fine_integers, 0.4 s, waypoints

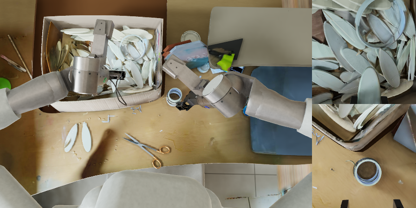R 350 -96 133, 22 26 -94, 77 -64 0, 57. L 420 124 136, 33 -19 -93, -15 -98 14, 29. Camera 104 -7 1080, 23 0 -97, 2 -100 0
35021,-9579,13281,-26796,-12513,-4691,5713,42022,12415,13601,29224,-1773,5154,2948

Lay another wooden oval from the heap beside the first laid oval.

35011,-9562,13292,-26788,-12522,-4697,5832,41893,13442,17645,28540,-2071,6184,1872
